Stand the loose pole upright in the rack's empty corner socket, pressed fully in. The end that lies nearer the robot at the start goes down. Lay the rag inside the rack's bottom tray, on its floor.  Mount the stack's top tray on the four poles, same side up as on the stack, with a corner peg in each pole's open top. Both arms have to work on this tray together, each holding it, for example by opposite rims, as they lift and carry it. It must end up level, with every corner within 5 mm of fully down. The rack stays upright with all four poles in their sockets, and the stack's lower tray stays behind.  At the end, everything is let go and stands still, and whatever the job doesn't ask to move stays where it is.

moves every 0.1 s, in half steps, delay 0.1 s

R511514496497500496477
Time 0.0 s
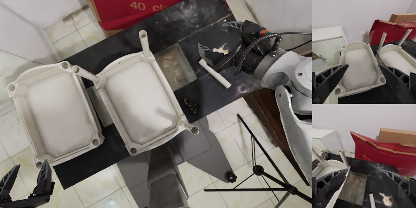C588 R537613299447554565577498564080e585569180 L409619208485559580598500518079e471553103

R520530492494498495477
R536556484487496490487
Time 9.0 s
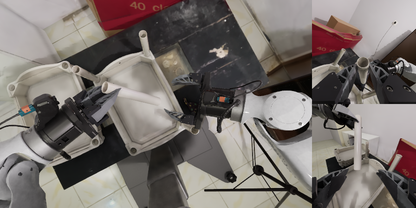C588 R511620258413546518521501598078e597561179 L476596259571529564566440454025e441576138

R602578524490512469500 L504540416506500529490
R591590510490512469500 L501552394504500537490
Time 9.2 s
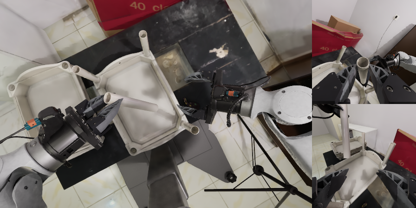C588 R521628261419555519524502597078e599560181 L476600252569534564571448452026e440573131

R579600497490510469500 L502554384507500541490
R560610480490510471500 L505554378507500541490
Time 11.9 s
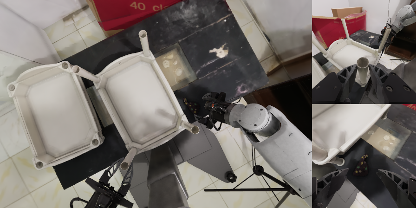C588 R546678251456588519541500591078e592566184 L476634206541558570586500450026e446545098

L500514500
L499514497
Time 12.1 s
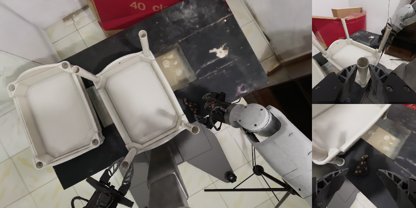C588 R546678251456588519541500591078e592566184 L476635206541558571586500450026e446546099

L497512496
L499506497
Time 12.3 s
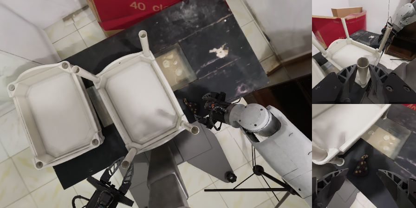C588 R546678251456588519541500591078e592566184 L476635206541558571586500450026e446547099

L500506496
L498506495
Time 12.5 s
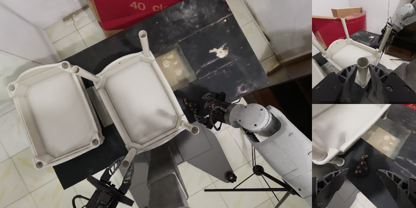C588 R546678251456588519541500591078e592566184 L476635206541558571586500450026e446547099

L498506495
L498506495
L498506495
L498506495
L498506495
R494512504500500500482 L499504497497500501523
R488526507500502500482 L500500500500500500523
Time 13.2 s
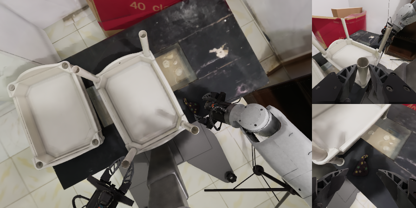C588 R546678251456588519541500591075e591567184 L476636206541558571586500450027e446547099

R477544511501504503490 L500498500500500500519
R469558514
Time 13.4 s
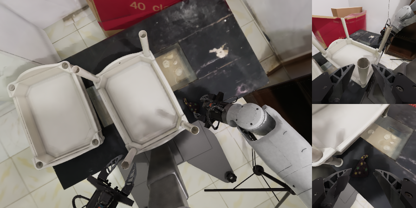C588 R545682252456588520542500591062e589569186 L476636206541558571586500450045e446547099

R470554512501504503500 L494492488
R473544516 L487484476
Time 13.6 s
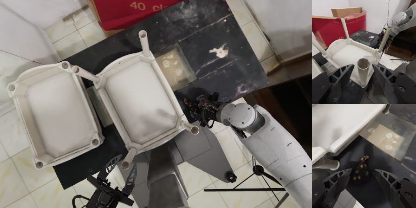C588 R542688253456587521543500590062e585572189 L476635206541558571586500449047e446546099

R481532511 L478474463
R487522509 L472466456
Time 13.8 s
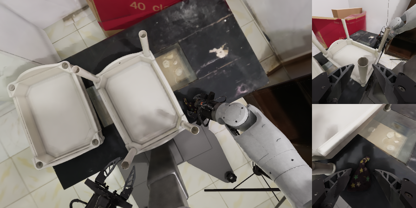C588 R540692254456587521544500590062e581574192 L474633204541558571586500449047e445543097

R493512506500500500460 L477472460
R496504503500500500460 L481480469
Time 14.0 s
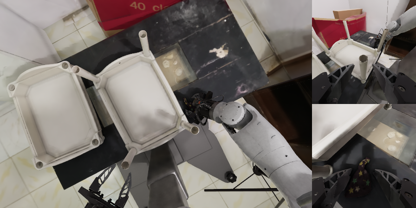C588 R539694255456587521544500590054e580575194 L472630200541557571586500450047e443538095

R499500502500500500460 L490490484
R500500500500500500471 L496498494
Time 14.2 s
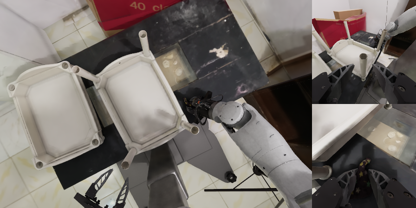C588 R539694255456587521544500590027e579575194 L471628197541558571586500450047e443535094

R500500500500500500477
R500500500500500500478
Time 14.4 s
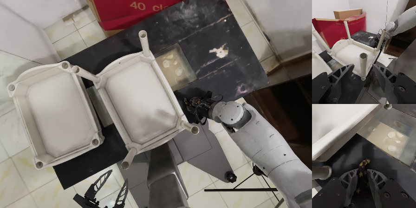C588 R539694255456587521544500590023e579575194 L470628197541558571586500450047e442534094

R500500500500500500478
R495482506500502500490 L482504505498496499500
R490466515499504497490 L464506512497492501500
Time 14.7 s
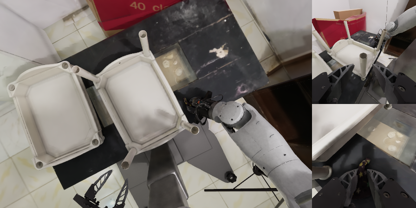C588 R539694255456587521544500590023e580575194 L470628197541558571587500450047e442534094

R482436529499508497490 L432514521494486504500
R478416538497510496490 L412518531489480504500
